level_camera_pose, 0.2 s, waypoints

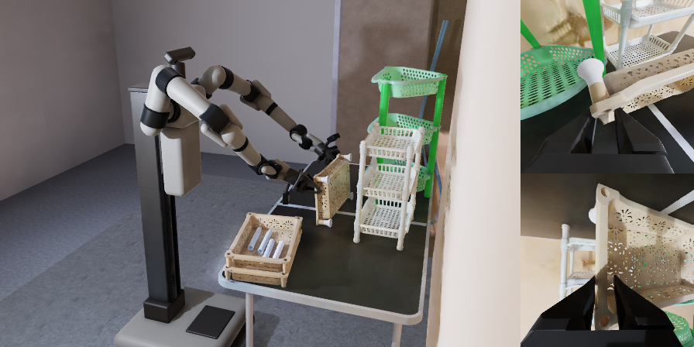R 216 701 1744, 89 45 -10, 10 4 99, 26. L 342 699 2003, 64 44 -63, -72 4 -70, 27. Camera 842, 0 34 94, 100 0 0
R554675686589545490510504599026 L586675751564544437428504430027

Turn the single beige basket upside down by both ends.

R554675686589545490510504599000 L586675751564544437428504430000
